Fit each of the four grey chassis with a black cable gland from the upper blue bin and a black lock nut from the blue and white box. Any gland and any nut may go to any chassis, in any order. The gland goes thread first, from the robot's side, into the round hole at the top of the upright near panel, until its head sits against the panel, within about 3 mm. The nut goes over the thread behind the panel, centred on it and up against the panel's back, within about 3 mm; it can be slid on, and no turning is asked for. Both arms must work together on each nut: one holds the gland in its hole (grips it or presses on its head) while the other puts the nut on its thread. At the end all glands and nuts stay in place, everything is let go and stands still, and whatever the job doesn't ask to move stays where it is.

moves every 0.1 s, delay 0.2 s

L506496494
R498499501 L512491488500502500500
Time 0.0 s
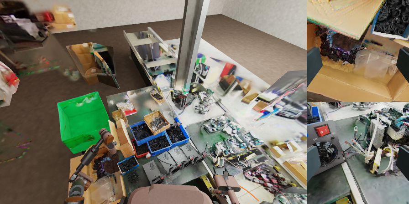C546 R623782353505538592600502494078e627755202 L416778382500600502568502426078e378747323

R497499501 L524482478501506500500
R498499500 L534476470501509501500
R498499500 L544476479502516501460
R498499501 L549477491503522500460
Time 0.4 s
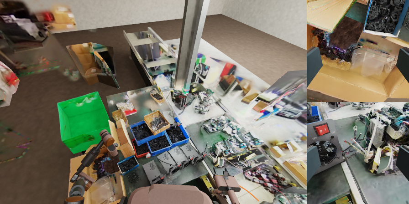C546 R623783353505538592600502494078e627755202 L422773375500600503565502424078e380748324

L552479501504527500475
L554479507504529501491
L555480510504530501500
L555480510504530501500
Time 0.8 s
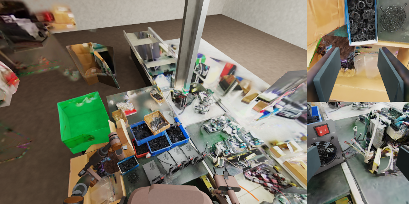C546 R623782354505538592600502494078e627755202 L441765370501600507538506408037e391745332

L546485518504527501500
L538490527504524501500
L520501546503518503500
L507510561503514504500
